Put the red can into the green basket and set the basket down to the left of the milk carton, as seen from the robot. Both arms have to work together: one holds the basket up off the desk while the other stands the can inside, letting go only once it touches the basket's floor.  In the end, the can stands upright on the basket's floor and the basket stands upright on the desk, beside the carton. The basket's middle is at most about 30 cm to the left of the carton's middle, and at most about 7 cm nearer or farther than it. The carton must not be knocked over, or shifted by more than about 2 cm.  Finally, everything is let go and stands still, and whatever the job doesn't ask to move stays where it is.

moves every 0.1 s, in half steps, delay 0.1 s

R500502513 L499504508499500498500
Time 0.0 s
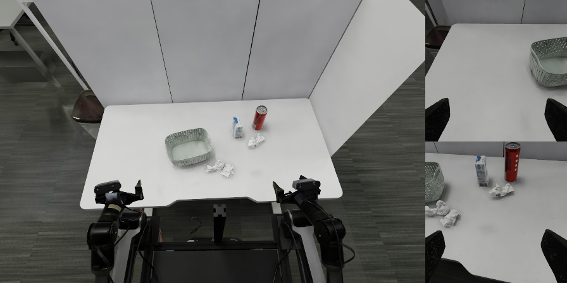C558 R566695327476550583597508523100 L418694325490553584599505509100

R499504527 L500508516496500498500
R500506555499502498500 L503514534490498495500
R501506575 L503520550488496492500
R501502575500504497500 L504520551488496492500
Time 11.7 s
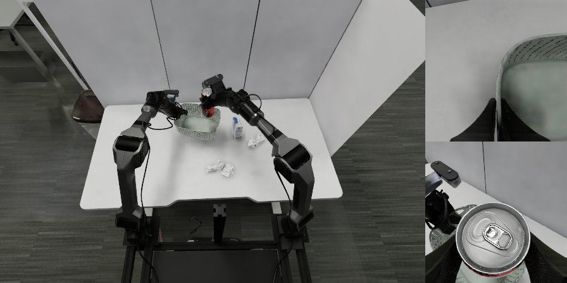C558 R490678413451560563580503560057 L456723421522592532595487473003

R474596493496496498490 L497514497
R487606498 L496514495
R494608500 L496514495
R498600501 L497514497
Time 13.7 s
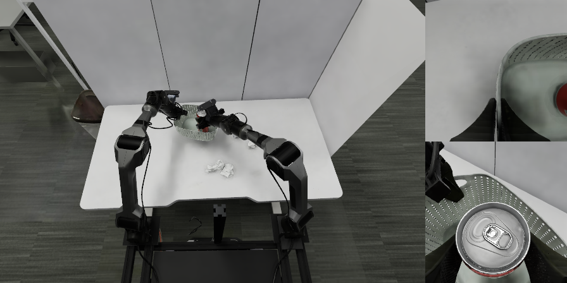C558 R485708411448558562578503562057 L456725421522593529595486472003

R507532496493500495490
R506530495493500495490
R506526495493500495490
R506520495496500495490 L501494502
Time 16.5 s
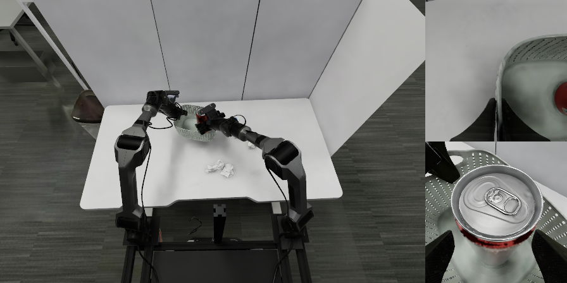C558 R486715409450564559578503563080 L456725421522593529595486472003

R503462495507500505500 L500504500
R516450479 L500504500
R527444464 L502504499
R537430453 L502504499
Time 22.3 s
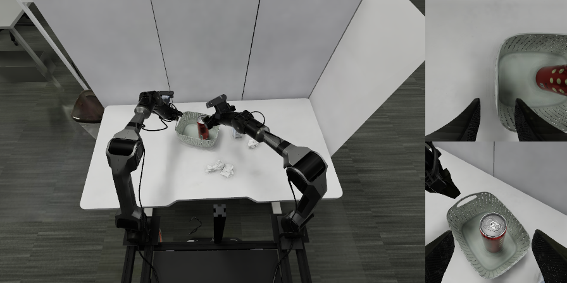C558 R495690400449560562579503562080 L451719415522593530595486472035

L497486500
L498488501
L498490501
L500496500
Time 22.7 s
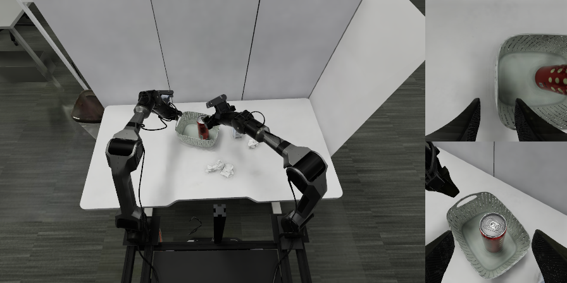C558 R495690400449560562579503562080 L451718415522593530595486472035

hold
hold
hold
hold
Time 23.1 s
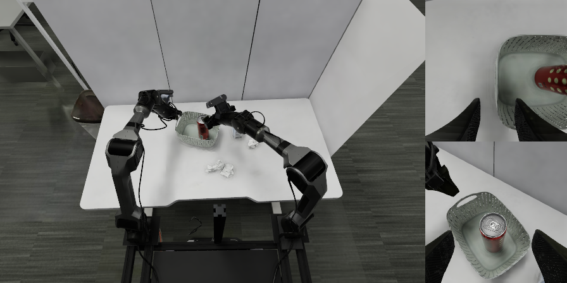C558 R495690400449560562579503562080 L451717415522593530595486472035

hold
hold
hold
hold
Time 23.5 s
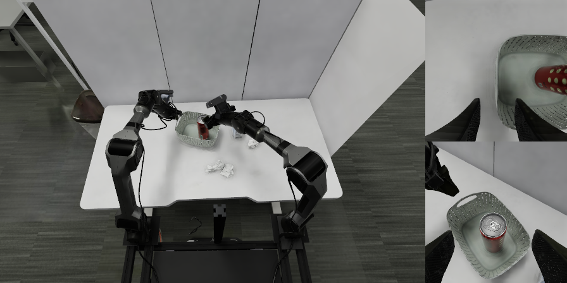C558 R495690400449560562579503562080 L451717415522593530595486472035

hold
hold
hold
hold
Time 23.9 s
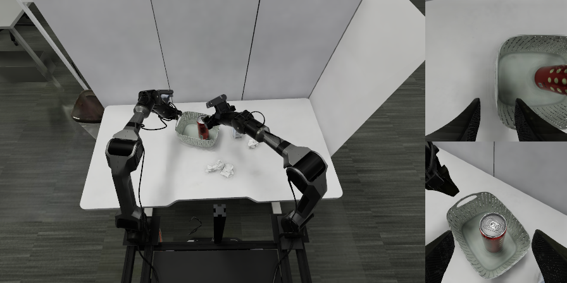C558 R495690400449560562579503562080 L451717415522593530595486472035

done
